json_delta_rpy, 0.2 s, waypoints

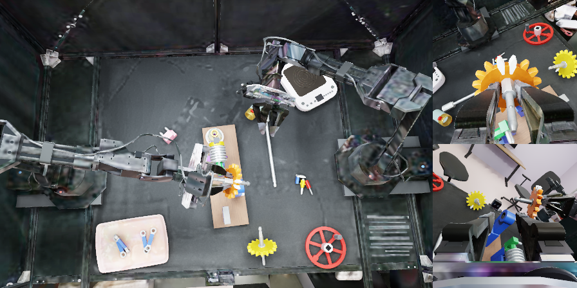R 68 -119 241, -96 18 -19, 3 79 61, 28. L -61 -5 258, -13 -89 -44, -93 26 -25, 15. Camera -158 24 1053, 23 -1 -97, -4 -100 0

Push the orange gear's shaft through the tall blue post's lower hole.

{"right": {"position": {"x": 0.0, "y": 0.2, "z": 0.3}, "rotation": {"roll": -0.3, "pitch": -0.1, "yaw": 0.3}, "grip": 0.52}, "left": {"position": {"x": -30.0, "y": 35.8, "z": -46.5}, "rotation": {"roll": -5.1, "pitch": 9.9, "yaw": 2.2}, "grip": 0.00}}
